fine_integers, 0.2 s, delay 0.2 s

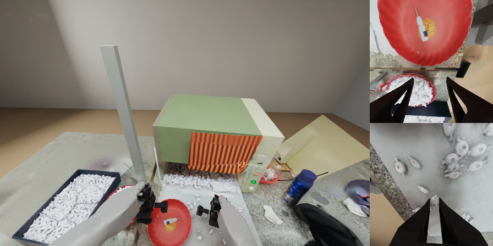R 483 -113 46, 0 1 -100, 97 -25 -1, 19. L 471 242 152, 0 0 -100, -100 0 0, 70. Base. Camera 152 60 912, 85 1 -53, 2 -100 2
48308,-11341,4626,-24759,-19146,-75,1875,47064,24150,15225,-22164,22215,54,7012,0,0,0

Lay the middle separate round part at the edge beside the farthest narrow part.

43590,-9884,4886,-22775,-21442,-53,682,47073,24165,15219,-22160,22204,46,7020,-3,-9,4
